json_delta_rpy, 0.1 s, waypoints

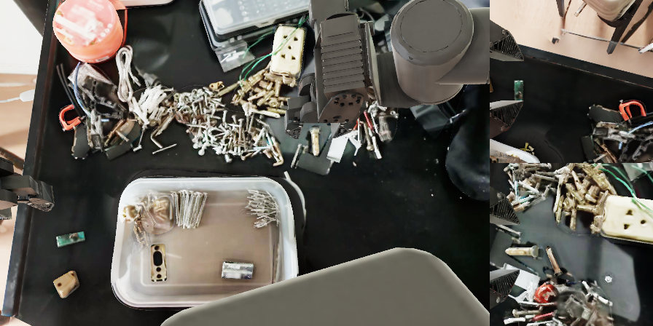R 355 -140 58, -1 0 -100, -17 -99 0, 53. L 308 302 113, 0 0 -100, 3 -100 0, 49. Camera 142 21 802, 24 -5 -97, -19 -98 0

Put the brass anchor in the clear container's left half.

{"right": {"position": {"x": -0.1, "y": -0.1, "z": -6.7}, "rotation": {"roll": -0.2, "pitch": -0.2, "yaw": -0.7}, "grip": 0.19}, "left": {"position": {"x": -0.2, "y": 0.8, "z": -0.5}, "rotation": {"roll": 0.1, "pitch": 0.0, "yaw": -0.3}, "grip": 0.46}}
